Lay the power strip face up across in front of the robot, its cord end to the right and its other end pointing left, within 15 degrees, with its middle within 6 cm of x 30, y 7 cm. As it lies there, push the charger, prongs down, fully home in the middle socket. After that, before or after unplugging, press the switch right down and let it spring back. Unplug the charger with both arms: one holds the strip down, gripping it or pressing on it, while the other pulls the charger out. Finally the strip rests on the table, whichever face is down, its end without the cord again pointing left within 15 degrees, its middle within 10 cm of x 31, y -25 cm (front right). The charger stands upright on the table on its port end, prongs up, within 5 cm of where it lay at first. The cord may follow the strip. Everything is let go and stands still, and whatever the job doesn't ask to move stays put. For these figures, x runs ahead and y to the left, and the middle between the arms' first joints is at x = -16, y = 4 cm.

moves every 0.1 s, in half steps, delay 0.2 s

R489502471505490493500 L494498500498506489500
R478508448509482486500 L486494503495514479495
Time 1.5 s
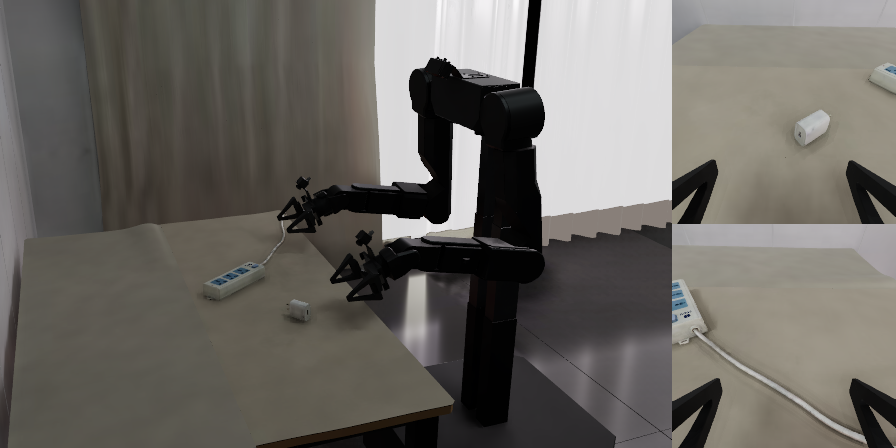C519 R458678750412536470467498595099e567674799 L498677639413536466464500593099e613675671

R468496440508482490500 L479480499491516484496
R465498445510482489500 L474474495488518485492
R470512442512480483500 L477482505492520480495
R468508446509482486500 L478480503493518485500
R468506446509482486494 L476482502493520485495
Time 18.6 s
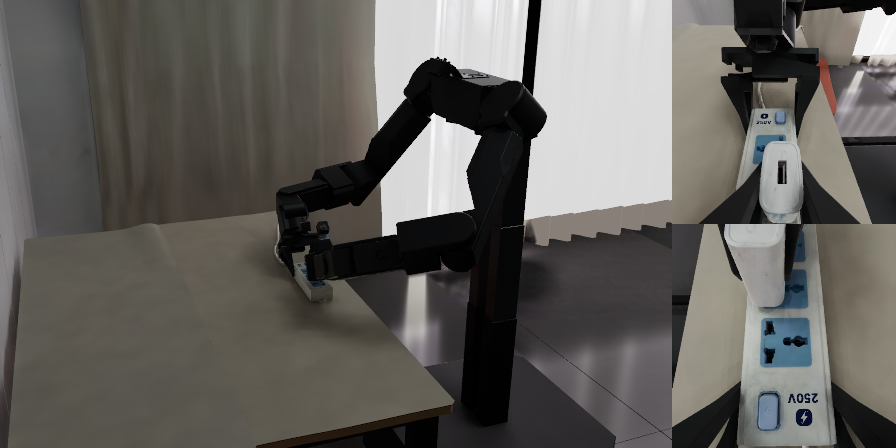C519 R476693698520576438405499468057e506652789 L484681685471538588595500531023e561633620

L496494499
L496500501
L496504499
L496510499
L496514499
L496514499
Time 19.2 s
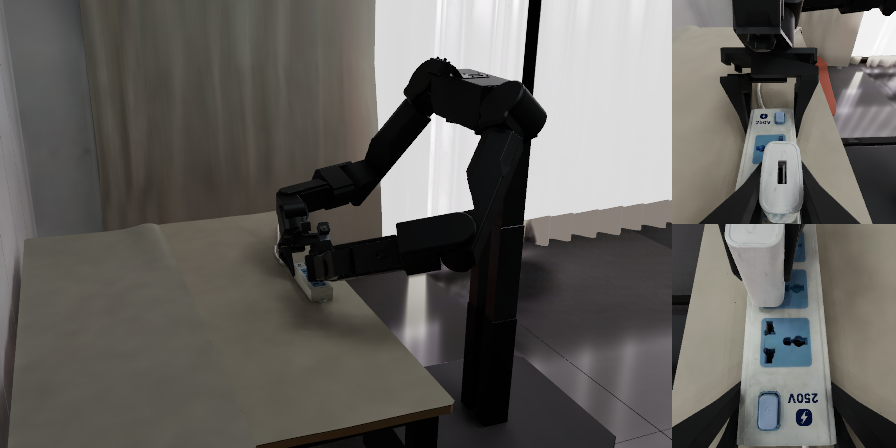C519 R476693698520576438405499468057e506652789 L484682685471537588595501531023e560634620

L496508499
L496508499
L496508499
L496508499
L496508499
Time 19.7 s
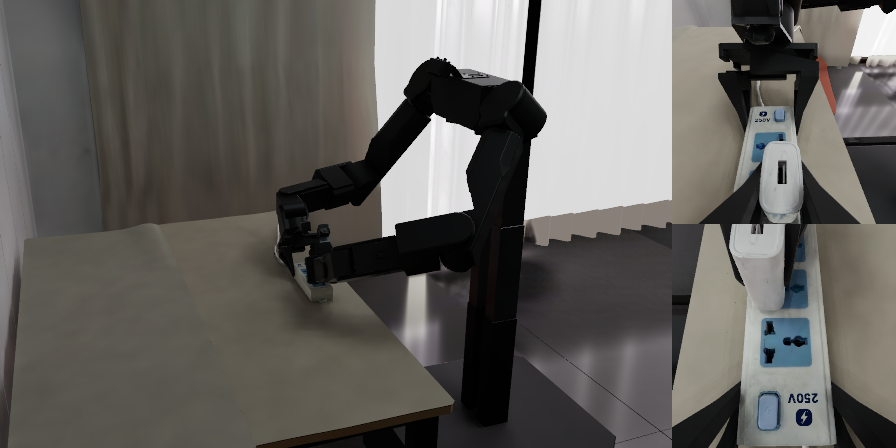C519 R476693698520576438405499468057e506652789 L484683685471537589595501530023e560634620

L496508499
L498508499
L498508499
L498508499
L498508499
L498508499
L498508499
L498508499
L498494499
L498482499
L500470500
L499458502
L498450499
L499440497502502505490
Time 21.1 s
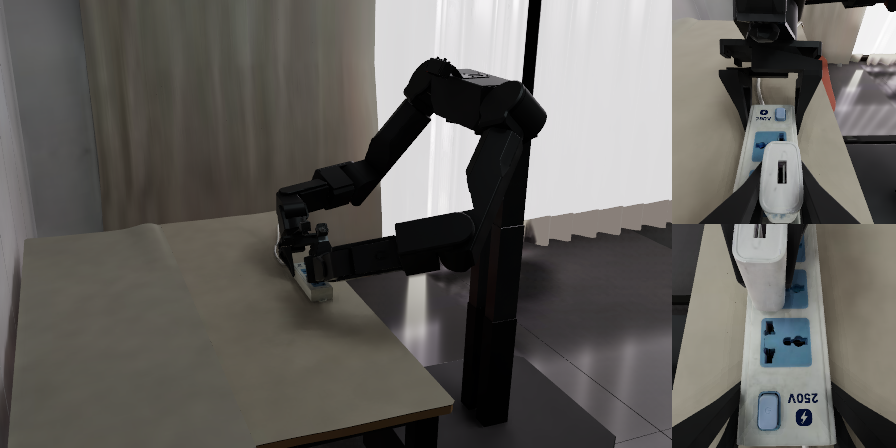C519 R476693698520576438405499468057e506652789 L483683686471540587595499532023e560633620

L501438492491500501490
R495500502 L497434484480500497490
R490488516 L494436470472500494490
R488478528 L488444464469498491490
R479478554501500503490e486478546 L487458466469498491490
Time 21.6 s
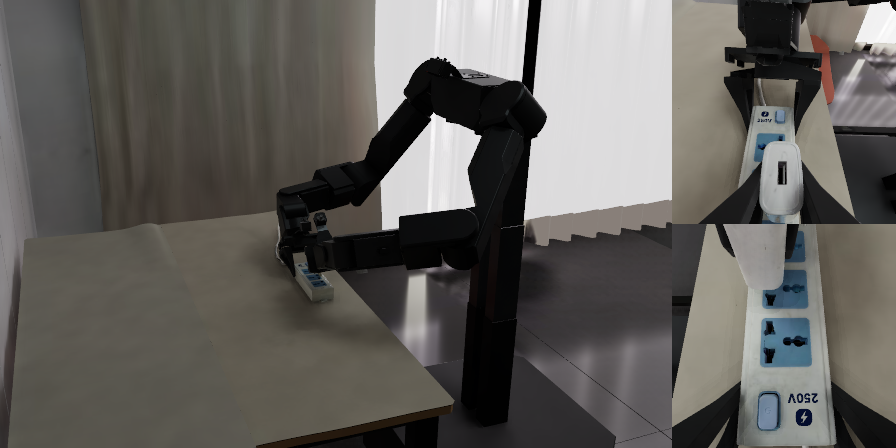C519 R477693698521576438405500468057e506652791 L484676682473554580594495535023e561629616

R474476567499498504490e483470558 L485470465470500494490
R477476553498496506490 L490476473482500496490
R477476545496494505490 L487478472484498496490
R479474548496494505490 L486484461479496493490
R468476559 L484480462479496493490
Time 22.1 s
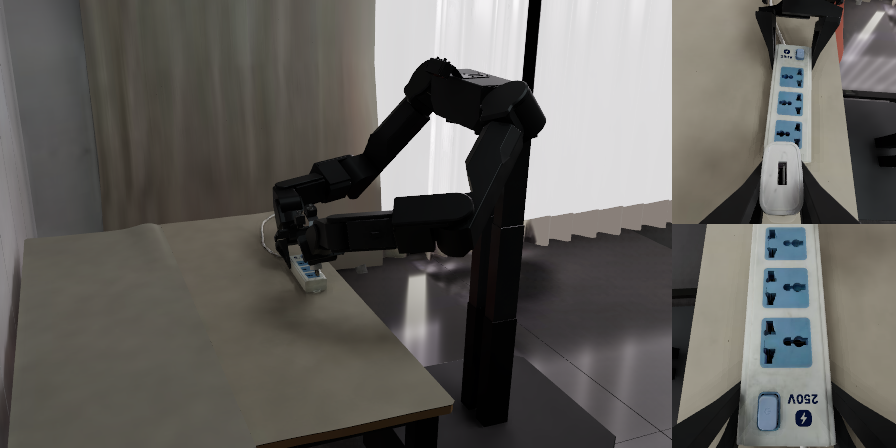C519 R474693712522577440405502467057e505648800 L482675674479574564593494537023e557619613

R464478564497498503490e480458550 L478482456479494494490
R464476564496496505490e478452549 L479486457479494493490e485476499
R466478566500496506490 L480486461479494493490
R469478561 L479484465481494493490
R472478556497496503490 L476482472481498493490
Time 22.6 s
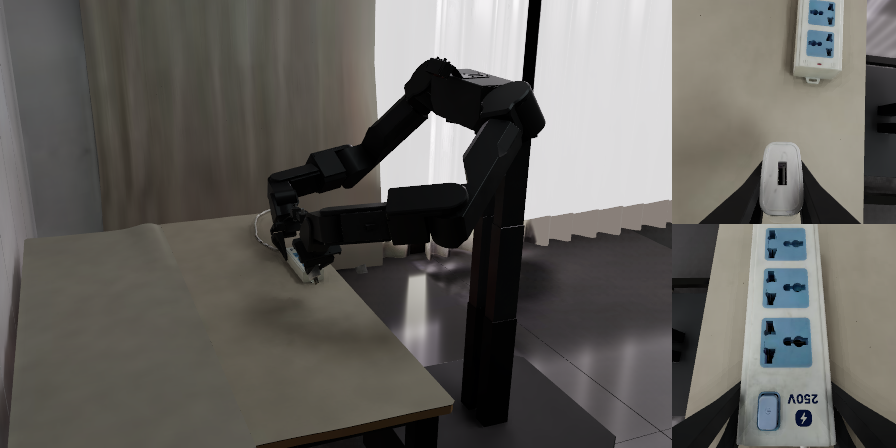C519 R468694730523577441406502466057e503642810 L481677662486589544590493543023e553614613

R467478556e478448537 L476484477481498493490
R463478563e476438542 L477488475479496493490
R467480573502494505490 L479490475479496493490
R473478558497494503490 L480490480481496493490
R474478550497496503490 L480492484481496493490
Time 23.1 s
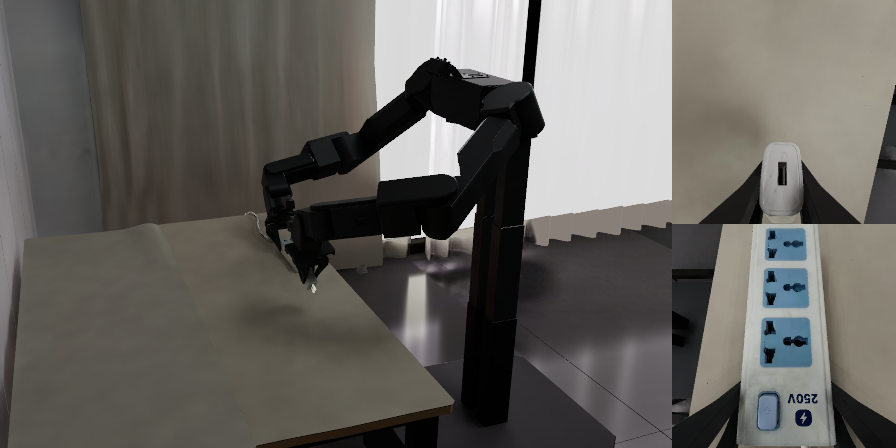C519 R463694747525577441407502464057e500633819 L479679653495597524588493546023e548610616

R473478556497496503490e477434528 L482494485479496493490
R473478558e474428525 L481494487481496493490
R472480566502494505490 L483496489481496493490
R473480558499494504490 L483500488477494492490
R474480548499494502490 L484500492479496493490
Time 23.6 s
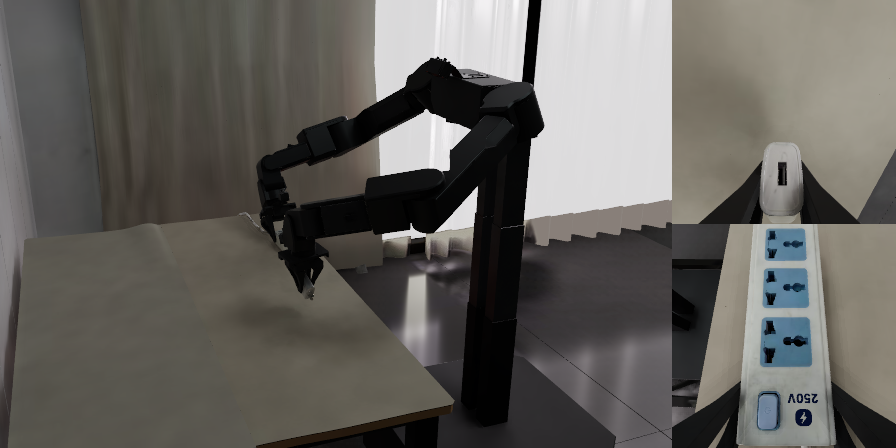C519 R458694764525577441407502463057e497622825 L478682647504600503586495551023e542608620

R472480554 L483504494479498493490e459474532
R470480559 L483506489474496491490e454472539
R475480546497498503490 L484498492479496493490
R477480541 L485504501485496495490
R478480531 L489508496485496495490
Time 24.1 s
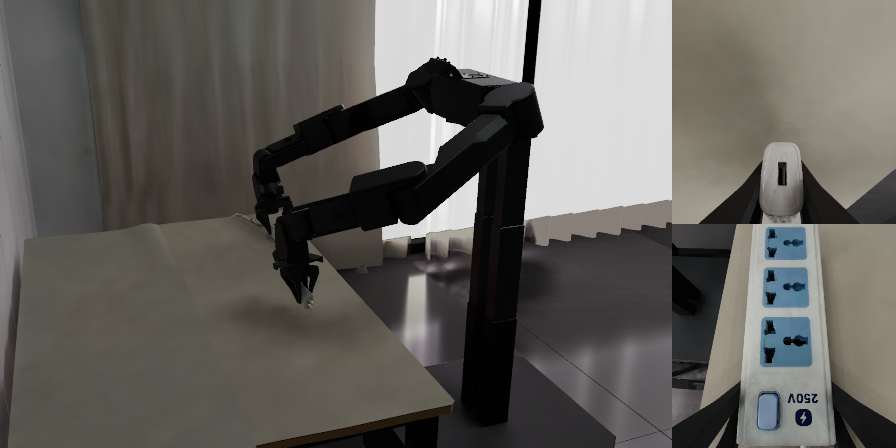C519 R454694780527577442408502461057e495614827 L477687644515597482584497555023e534606628

R481480523 L490508499489498496490e470480532
R482482519 L491510501491498497490e471480532
R483482513e488478492 L487502495488500498490
R484482509e488480492 L482496498493498502490
R487488506 L487500500
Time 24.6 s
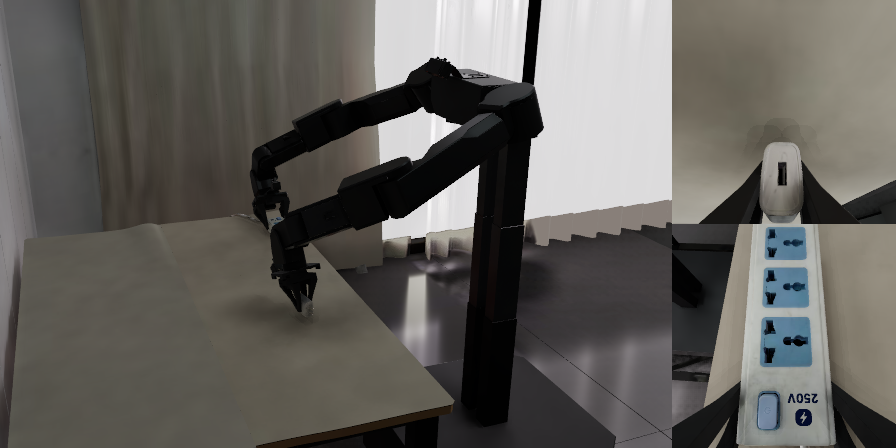C519 R451694788527577442408502460057e494610827 L477692643521593471582499557023e528605635

R489492500 L491504501e486488516
R491494497 L492508504e484486520
R494498492 L490502505
R494500487 L493506508
R497504484 L494508506
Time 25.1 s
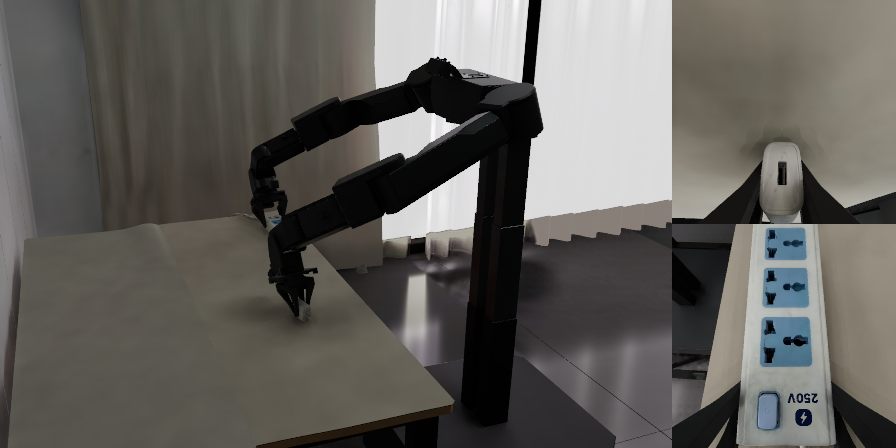C519 R449694791525576441408501462057e493609826 L476694642521592468582501557023e525604639

R500504483 L495506509
R502504482 L497506509
R504504482501494498490 L499506510e494496511
R504504482501494498490 L499506510e495496509
R505504481 L501504509
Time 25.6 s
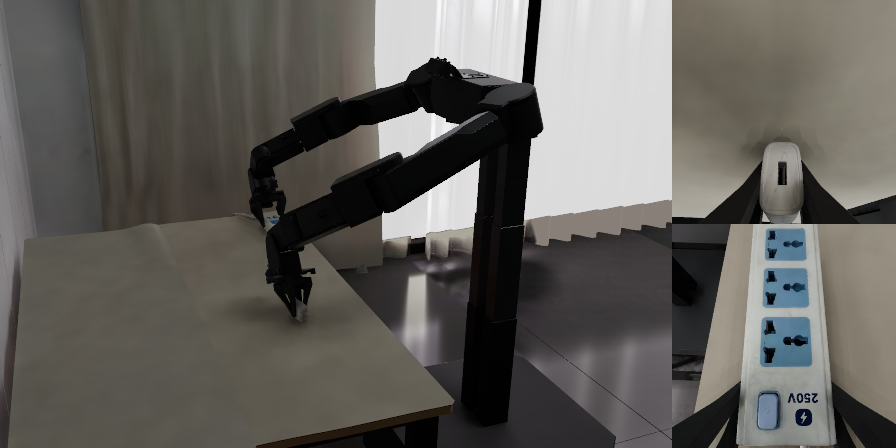C519 R448694791525576440407500462057e492609826 L474694641520593468582502557023e524604640

R505504481 L503504510
R505504481 L502506511
R505504481 L503504510
R505502481 L503504510
R505502481 L503504510
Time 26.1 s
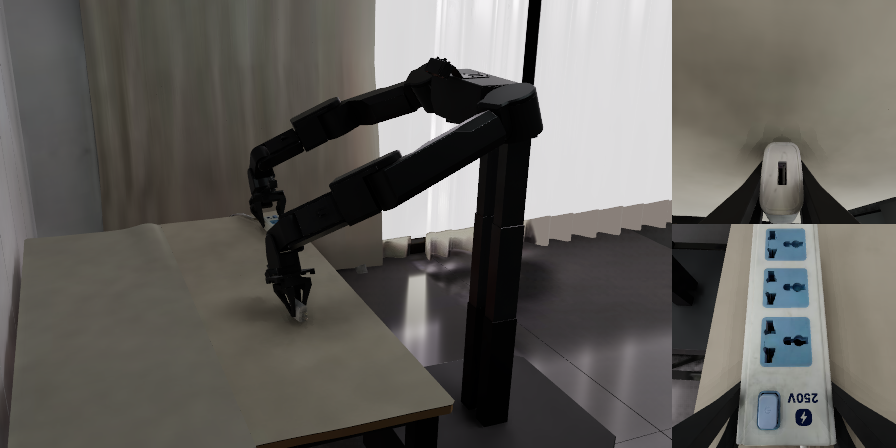C519 R448694791525576440407500462057e492609826 L474694641520593468582502557023e524603641

R505504481 L502504507
R505504481 L502504507
R505504481 L504504508
R505504481 L503504510
R502496494 L500496500
R500490506 L497488490
R499488504500496500528 L496484494503500499528
R499486497500498500528 L494482498500498500528
R498480493499498502526 L493484495513498511525
R497472486496498501507 L494490498527498520506
R495456479493496502500 L501488492531500522500e537478437
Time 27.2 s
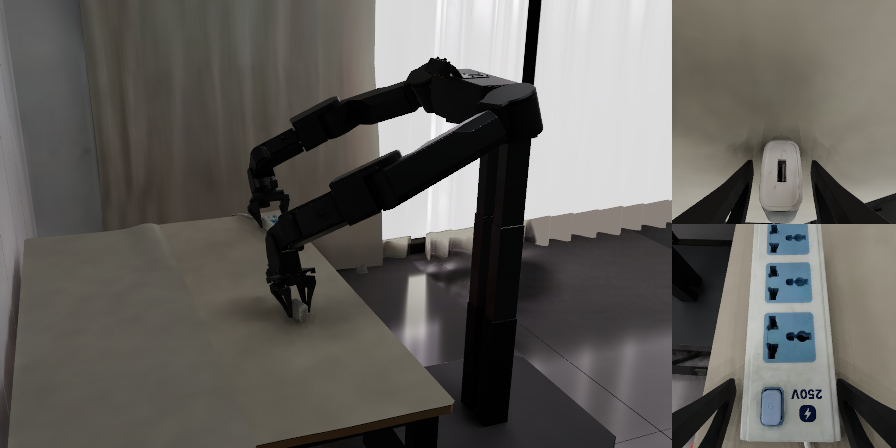C519 R449695795526578443408502461083e492608826 L474695643519594473582500557049e525603638

R493444468492494504500 L498484493530500523500e538480441
R489432464490494505500 L496482501530502523500
R489430466490496505500 L495482502532502524500
R494442475502502507500 L496484501532502524500
R502450484510506512500 L497486503532500524500
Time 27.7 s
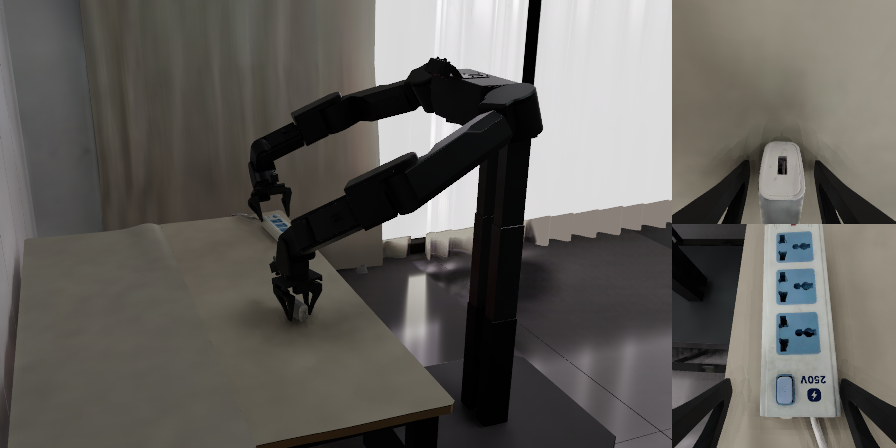C519 R450688796527578444408505462083e494605831 L474695642499600501582500558049e533601627

R508452484508506513500 L499488502532500522500
R515464486507504509500 L507496505529502519500
R507470479502500507500 L504496499517500512500
R498474470494496506485 L502492501521500514500
R497482471492496504485e494482498 L497488508529502521500
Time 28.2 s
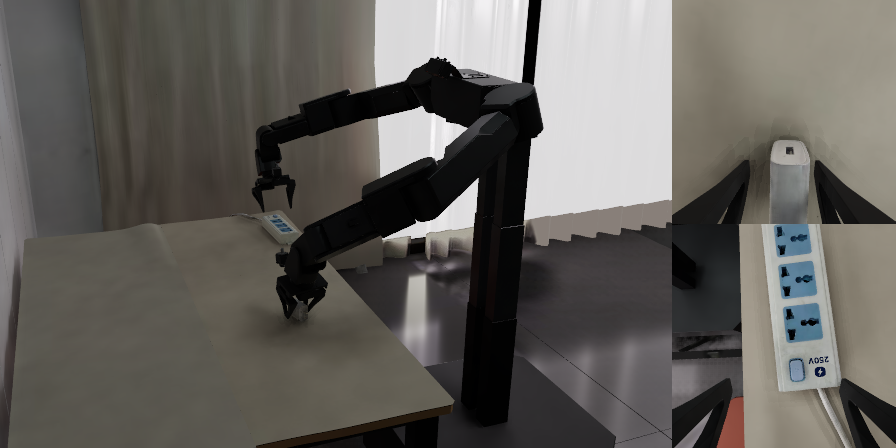C519 R452683799517588455404504471083e500603839 L474694642482595525582501558049e541603619

R498488476495496502476e491480497 L501494498531498522500e539524476
R498490489499494502486 L504496489531496522500e538528477
R493484483494496504477 L498494493532496522500
R496488482495496502486 L496494482529496521500
R496490482495496502477 L493492478528494523500
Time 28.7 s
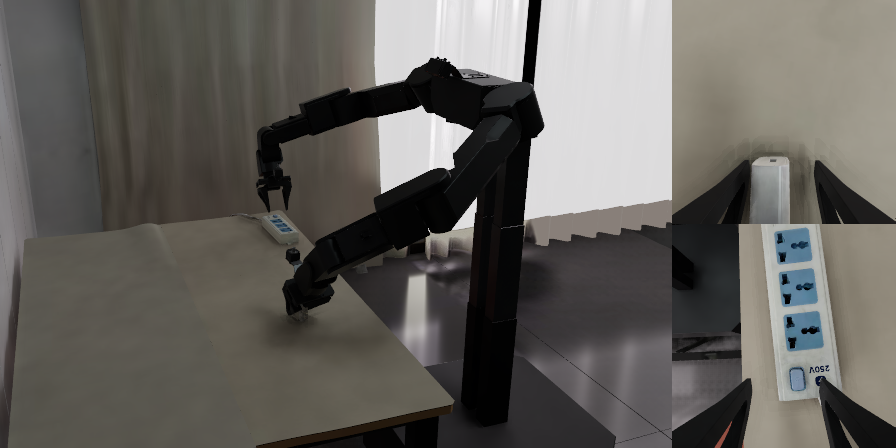C519 R452684797517587454405503470046e500603839 L474693647466578553584500555049e547608616

R497490480495496502486 L497498478529494521500
R497492478496496501478 L501500479529494521500
R499494478496496501487e490486492 L497500480527494520500
R499492480496496501494e490484492 L494498487529496521500
R496484482497494501500 L491498490529496521500
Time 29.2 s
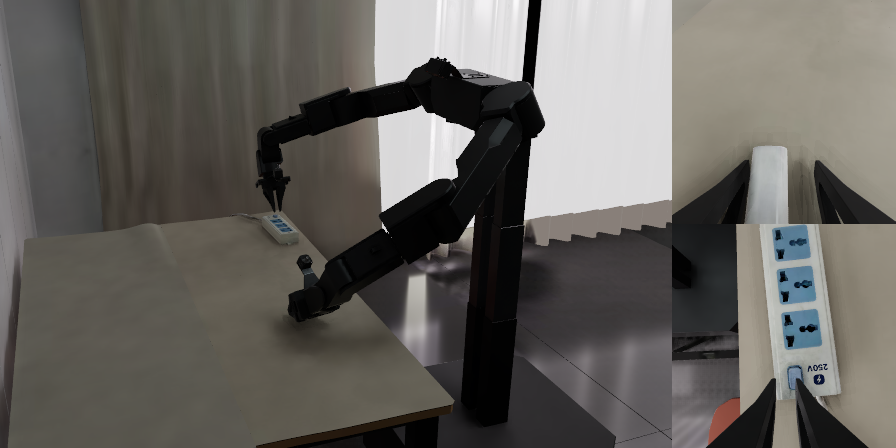C519 R452686798516587454404502471005e500602839 L475692645452551571583500556049e549614616

R489478477494496504500 L491502497515498512500
R493480478494496504500 L494506494
R495482477493496502500 L494498492
R495482477493496502500 L494496494
R495486483 L495496496
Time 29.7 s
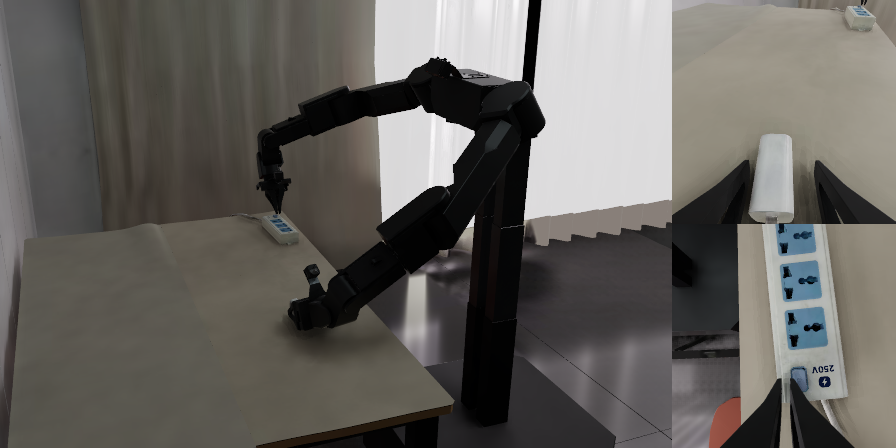C519 R452686797517587454405502470006e499602838 L474692645447537577582500557049e547618619

R498492489 L495496496
R501496490 L494496498
R500496494 L494494498
R499498496 L496498499
hold
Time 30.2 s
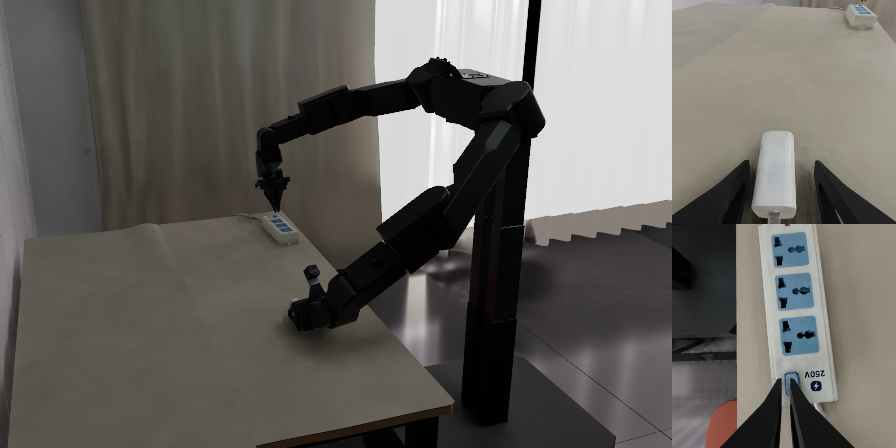C519 R451684796516587453405501469006e499601838 L474693644447537576582501557049e547618620

hold
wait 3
L500500500500500500460
L499500502500500500460
L499500502500500500464
L499500502500500500478
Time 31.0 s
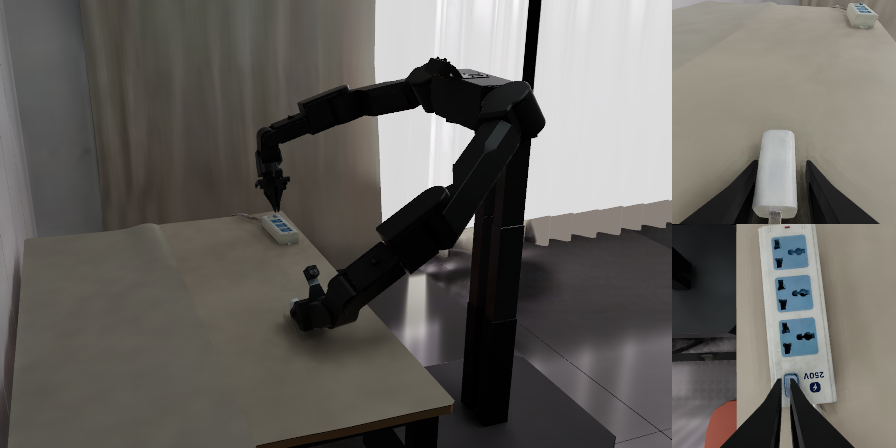C519 R451684796516587453405501469006e499601838 L474693644447537576582501557023e547618620

L499498502500500500478
L499498502500500500478
L501480503486500491490
L502462501473500480490
L512456502471504479490
L506454500474502484490
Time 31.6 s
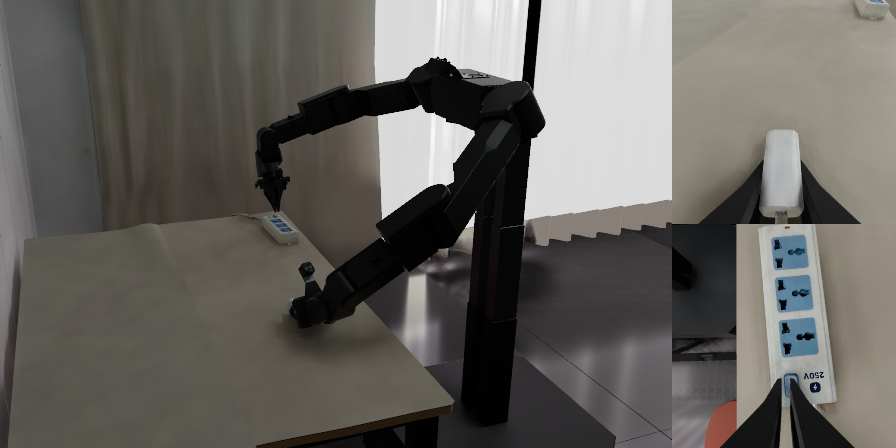C519 R451684796516587453405501469006e499601838 L473692644451552570582500558023e548615618

L492454510475504487490
L491456514476504485490
L493470508472502484490
L501478504470504483490
Re494486498 L502484507473504482490
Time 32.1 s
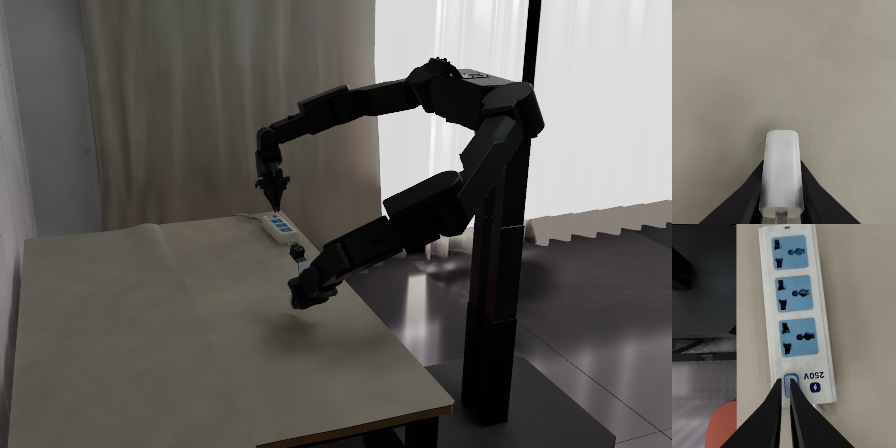C519 R451684796516587453405501469006e499601838 L473687643463577552581500558023e551606612

Re495486496 L497486509473504482490e482484508
R501498509 L493488513471502481490e476488515
L489486526474502482490
L487482525474506482490
L488484517473504482490
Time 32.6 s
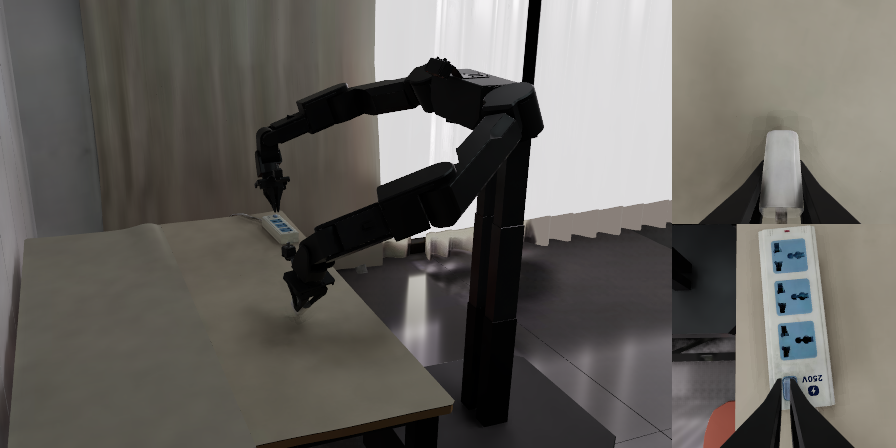C519 R451684795517587453405501468006e498599837 L475688641481595526581500559023e546602615

L490492509471502481490
L492494506469502480490
R501502503 L492494504469502480490
L490496499469500480490
R498502499 L489500494469498480490
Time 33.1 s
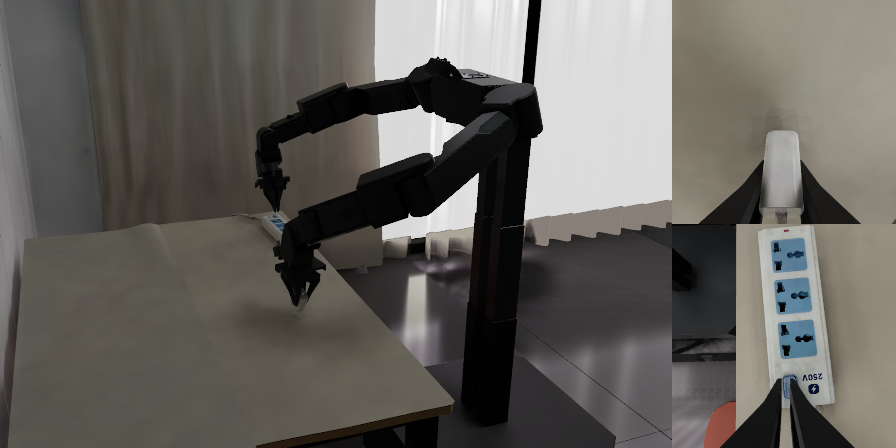C519 R451684796516586453405501469006e498599837 L475688643501600499583500556023e536600624

Re492490493 L489504494469498480490
R497508497e491492490 L491506497472498484490
R496512501 L491510495476496485490
R498516499 L498516493484496490490
R498518499 L498518493493496495490
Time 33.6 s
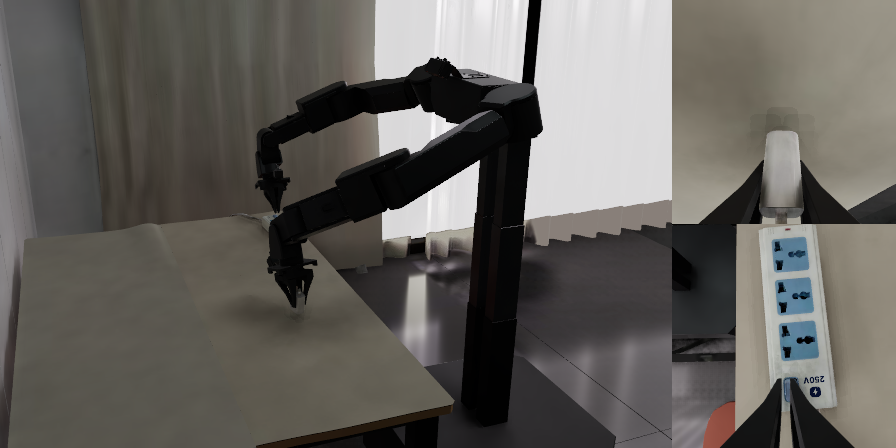C519 R451685795516586452405501469006e497598836 L474689643518595473583501556023e527600635

R499516496 L505518491495498496490
R502518494 L506522494
R504518499 L504522499e489506519
R504518499 L505522498e489504519
R504516499 L504512495
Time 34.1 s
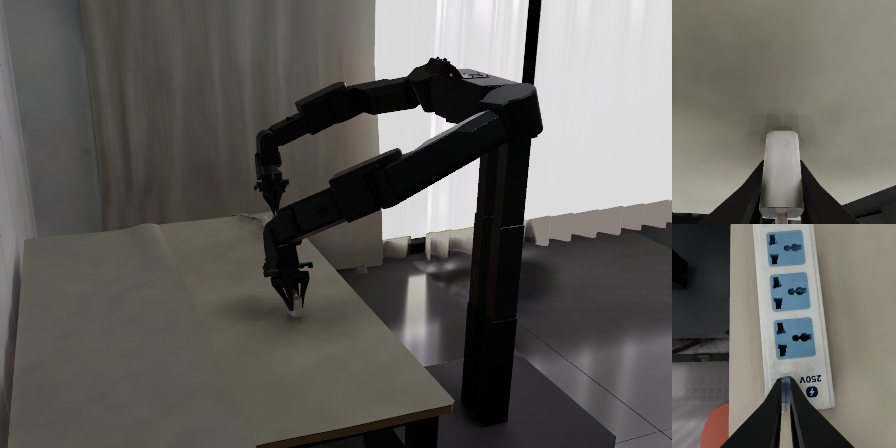C519 R450687795516586452405500469006e497599836 L473692643520593469583501556023e524602640

R504516499 L504510495
R506514500 L504510495
R506512500 L506510496
R505512498 L506510496
R505512498 L508510496
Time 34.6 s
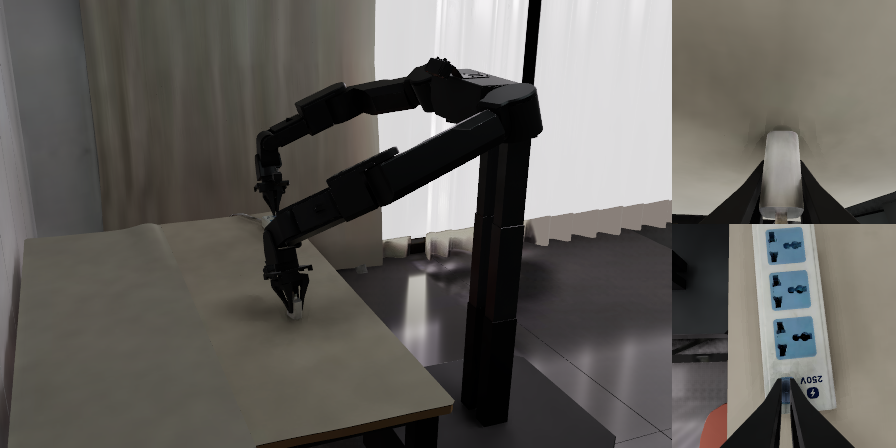C519 R450687795515586452405500469006e496599835 L473692643520593468583502556023e522601642

R504510499 L508510496
R505510498 L508510496
R505510498 L508510496
R505510498 L508510496
R505510498 L508510496
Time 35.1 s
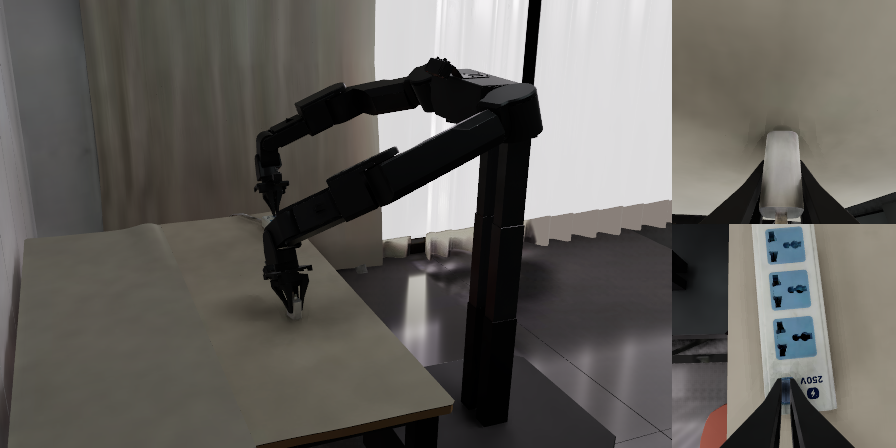C519 R450687795516586452405500469006e497599836 L473692643520593468583502556023e522601643

R505510498 L508510496
R505510498 L508510496
R505510498 L508510496
R505510498 L508510496
R505488498 L500494500
R505468498 L492478504
R502448501 L492478504501498498534
R495432496 L494484504502500501534
R486426491495502507532 L491480501501500503530
R486432485495500507532 L491476501501500503510
R491438484496498505540 L494446500501500503518
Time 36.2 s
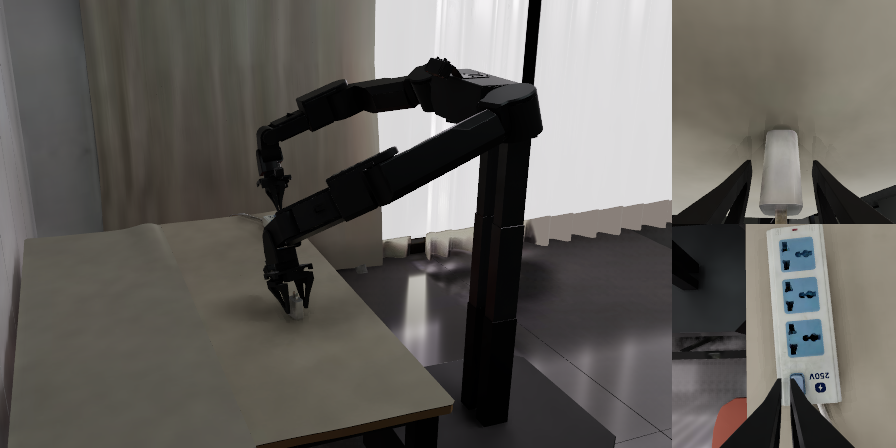C519 R453680796518587454405504470018e498596838 L473692643522592469582500557055e522600642

R492436482494500504535 L497422501502500501518e508438471
R490452488495500507524 L496426499503502503527e508436473
R489468496495500507509e502474505 L497444490497504503518
R491480497e498474499 L508472496500502500510
R495482502 L510480501
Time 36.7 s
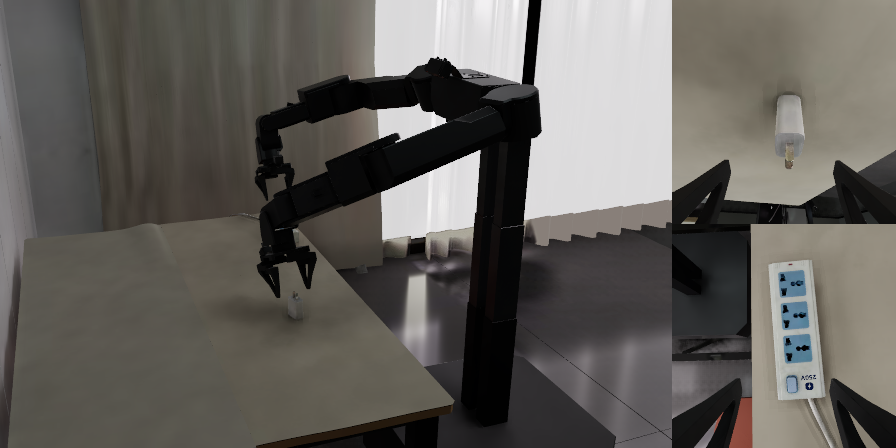C519 R452673793517586453405502469069e499593840 L471678643520593468582502558088e523592640

R497488501 L508482501
R497486501 L504478499e501474496
R496488499 L501472498e501470498
R494490498 L498470493
R495494496 L500480500
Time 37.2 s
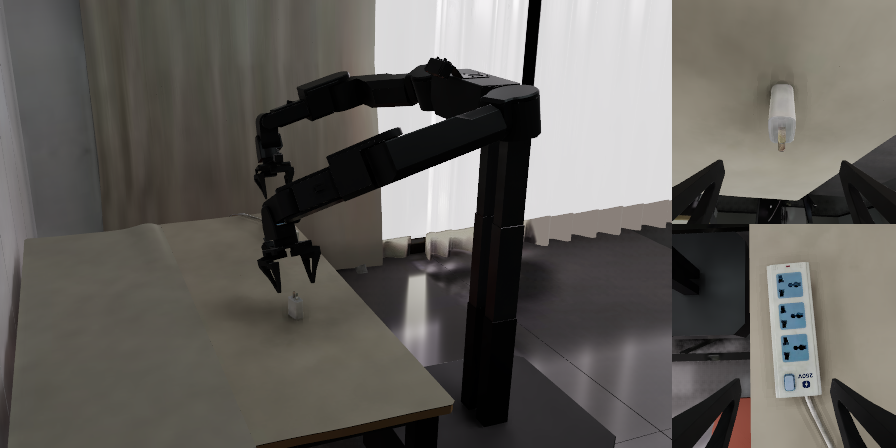C519 R452671794517587454405502469069e499590840 L473676643521592468582501558089e523589638

R498496499e495486496 L504490499
Re495486496 L505490498
R502502505 L505490498
R503506503 L503490497
R501504503 L501490496
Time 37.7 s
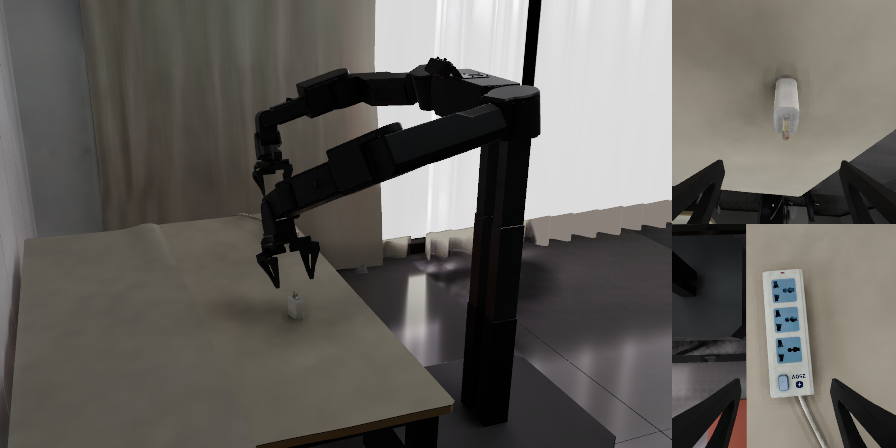C519 R451669793516586452405500469069e498588839 L473675643521593469582501557089e523587638

R501504503 L501492498
R501504503
hold
hold
hold
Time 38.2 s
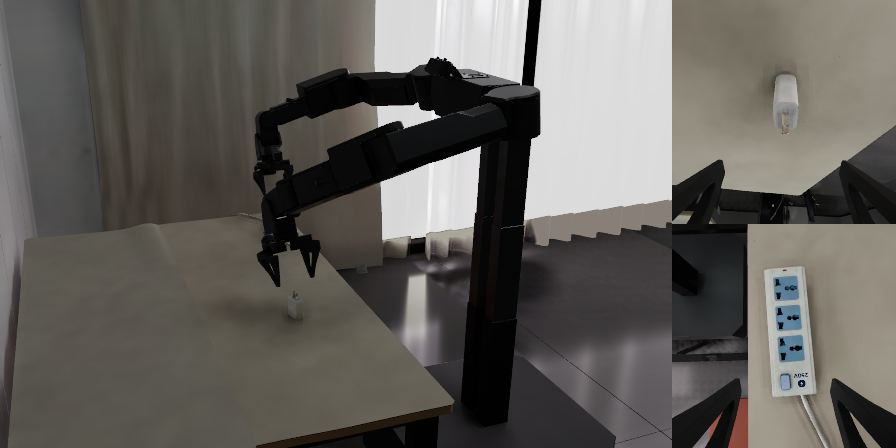C519 R452670794517587453405501469069e498588839 L473674643521593469582501557089e524586638

hold
hold
hold
hold
hold
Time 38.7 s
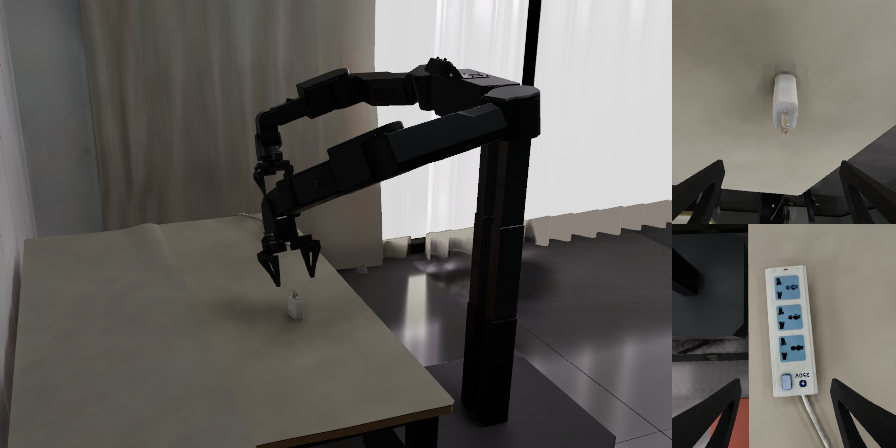C519 R452670794517587453405501469069e498588839 L473673643521593469582501557089e524586637

hold
hold
hold
hold
hold
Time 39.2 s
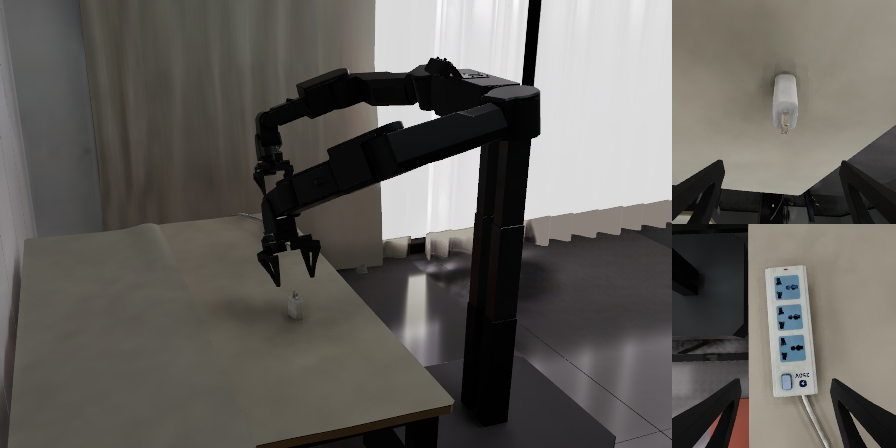C519 R452670794517587453405501469069e498588839 L473673643521593469582501557089e524586637

hold
hold
hold
hold
hold
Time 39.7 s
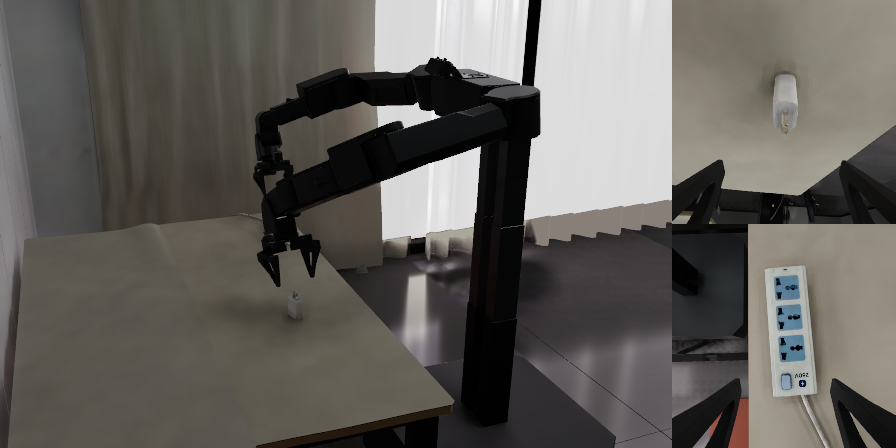C519 R452670794517587453405501469069e498588839 L473673643521593469582501557089e524586637

done
